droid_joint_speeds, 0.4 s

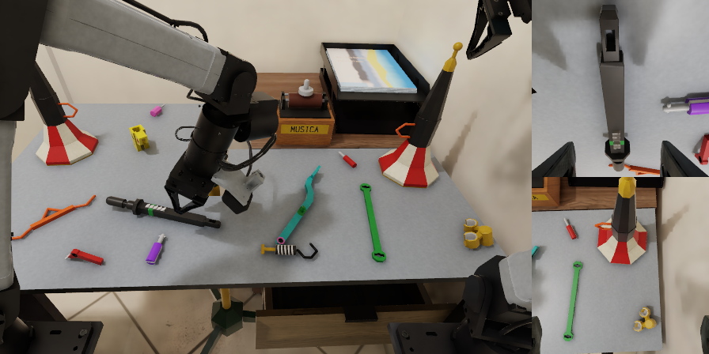R joints -12 76 99 -84 -5 -12, 274 -353 318, 49 -1 -87, 1 -100 2, 98. L joints -49 114 82 -73 -18 51, 238 112 60, 7 39 -92, -98 22 2, 53. Camera -166 -14 465, 75 -2 -66, -1 -100 3

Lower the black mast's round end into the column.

[0.00, 0.00, 0.00, 0.00, 0.00, 0.00, 0.00, 0.04, 0.01, -0.12, 0.14, -0.01, 0.04, 0.47]
